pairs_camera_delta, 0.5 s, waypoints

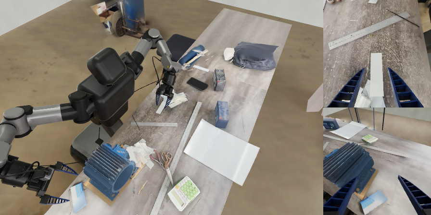R -384 334 839, 80 42 42, -6 77 -64, 102. L 0 -18 1395, -27 93 23, -90 -33 27, 58. Camera 1104, 0 -63 -78

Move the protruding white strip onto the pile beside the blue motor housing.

L: position x=-1 y=+14 z=+15 rotation rx=+0.1 ry=+0.1 rz=+0.1 grip=-1
